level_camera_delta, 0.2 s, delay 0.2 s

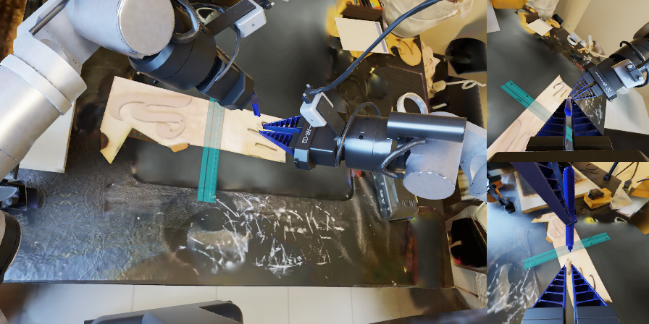R 266 590 249, -69 66 30, 41 0 91, 11. L 216 523 277, 83 55 9, 41 -49 -77, 11. Camera 692, 34 90 28, 94 -35 0

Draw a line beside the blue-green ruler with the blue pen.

R500516481492496478489 L483516514510509512489
